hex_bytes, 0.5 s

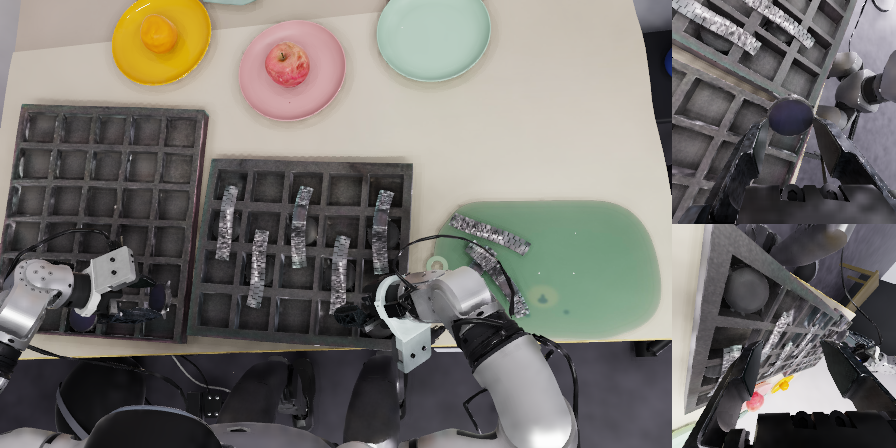R -92 773 62, -62 78 0, -70 -55 -45, 64. L -404 779 75, 55 84 -4, 35 -27 -90, 47. Camera 867, -15 96 22, 99 16 0

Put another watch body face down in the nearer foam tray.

6CB8827FB5B1783934333AA685D8E5701A769338C6
